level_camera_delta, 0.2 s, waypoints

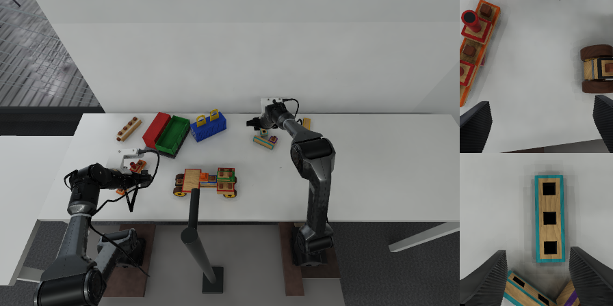R 148 822 670, -5 90 43, 99 0 12, 52. L -311 739 365, 18 89 41, 98 -18 -2, 83. Camera 889, 0 84 54, 100 0 0

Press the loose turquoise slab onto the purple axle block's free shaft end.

R512494512506503499499 L500500500500500500501
